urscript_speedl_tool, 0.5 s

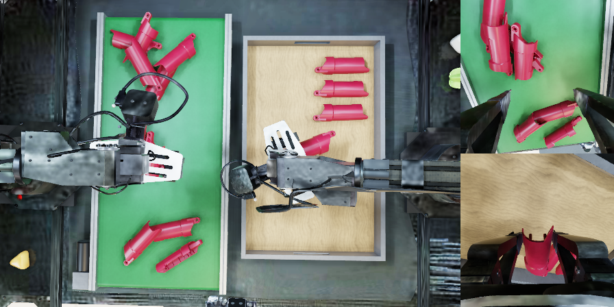R 109 775 19, 16 98 14, -36 -8 93, 37. L -168 692 5, 2 100 6, 99 -1 -13, 64. Camera 885, -3 100 3, 100 3 0

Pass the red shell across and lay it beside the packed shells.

speedl(in_tool([-0.102, 0.034, 0.044, 0.24, -0.21, 0.49]), a=5) # right
rq_move(255) # right
speedl(in_tool([0.001, -0.017, 0.005, -0.06, 0.06, 0.04]), a=5) # left
rq_move(1) # left
